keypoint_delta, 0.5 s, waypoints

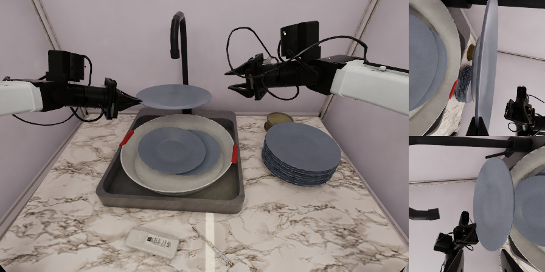R 77 240 531, -78 34 52, 30 94 -17, 37. L -194 312 532, 80 36 48, 24 -92 30, 3. Camera 563, 1 64 77, 100 -2 0

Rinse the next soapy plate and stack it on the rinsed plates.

R492504501499496504501504500 L501478502508484493512476499
